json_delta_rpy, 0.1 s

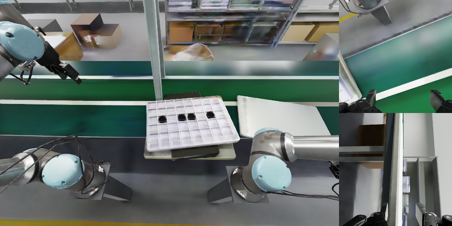R 130 -871 27, 97 22 -9, 9 2 100, 49. L 347 424 351, 14 -11 -99, 38 93 -5, 87. Camera -124 -23 744, 60 2 -80, 2 -100 -1

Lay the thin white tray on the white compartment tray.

{"right": {"position": {"x": 0.0, "y": 0.0, "z": -3.3}, "rotation": {"roll": 0.2, "pitch": -1.0, "yaw": 0.0}, "grip": 0.55}, "left": {"position": {"x": -3.5, "y": -1.4, "z": -4.2}, "rotation": {"roll": -0.8, "pitch": 1.6, "yaw": -1.9}}}
